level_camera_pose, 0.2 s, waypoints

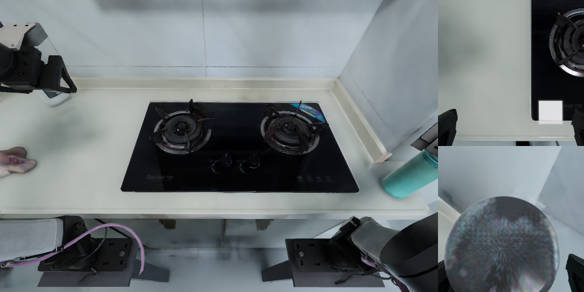R 535 366 243, 56 72 40, 59 0 -81, 88. L -361 250 338, 0 89 46, 100 0 0, 90. Camera 544, 0 80 60, 100 0 0
R634591311556572540559500419088 L410562335500589546600500500090

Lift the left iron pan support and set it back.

R624576306556572541559500419090
